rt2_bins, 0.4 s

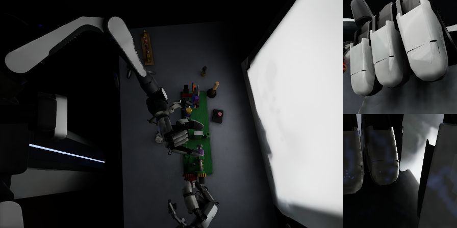R 433 -175 88, 10 99 2, -74 6 67, 30, tips 33 100 70, 35 44 75, 22 72 5, 35 72 -11, 50 70 -24. L 465 -23 192, 75 -50 -43, -31 -84 44, 92, tips 28 -133 75, 33 -13 79, 19 -71 12, 34 -70 -2, 41 -78 -26. Camera 358 -130 866, 3 29 -96, 99 -11 0

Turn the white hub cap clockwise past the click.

0 128 127 127 122 75 129 155 128 128 128 128 128 128 128 128 128 128 128 128 128 128 128 128 128 128 128 128 128 1 128 128 128 128 128 128 128 128 128 128 128 128 128 128 128
